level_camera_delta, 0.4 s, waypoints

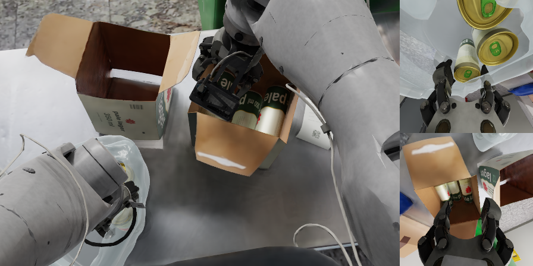R 35 623 328, -22 97 -12, -86 -14 48, 73. L -153 766 127, 1 100 0, 71 -1 70, 61. Camera 912, 0 94 35, 100 0 0

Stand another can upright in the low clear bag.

R514507515506492491499 L498503499500500501515
